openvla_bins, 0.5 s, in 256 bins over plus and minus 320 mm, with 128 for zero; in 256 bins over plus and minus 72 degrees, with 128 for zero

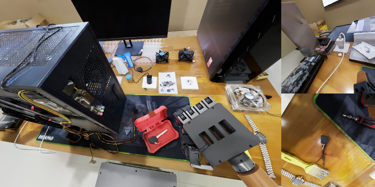R 187 126 415, 15 32 94, -9 95 -30, 23, tips -97 -80 142, -91 -107 144, -61 -115 141, -37 -90 42, -19 -109 35. L -510 -16 543, -32 -11 94, 57 -82 10, 97, tips -95 63 158, -137 165 150, -113 186 147, -37 90 43, -19 109 34. Camera 499, -12 -52 -84

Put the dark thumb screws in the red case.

110 139 133 126 132 130 36 128 128 128 128 128 128 128 128 128 128 128 128 128 128 128 128 128 128 128 128 128 162 128 128 128 128 128 128 128 128 128 128 128 128 128 128 128
